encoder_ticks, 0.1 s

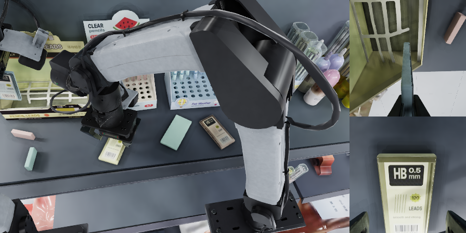R joints 53 114 80 -56 -1 77, 217 61 32, -1 1 -100, -40 -91 0, 67. L joints 3 103 91 -75 -11 96, 342 283 150, 5 20 -98, -100 5 -4, 9. Camera -91 15 554, 55 -17 -82, -18 -98 9
2648,3341,2955,1411,2041,2921,67,2085,3217,3088,1191,1918,3142,9

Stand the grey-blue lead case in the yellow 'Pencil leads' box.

2646,3355,2923,1463,2035,2931,68,2086,3238,3077,1202,1919,3143,0
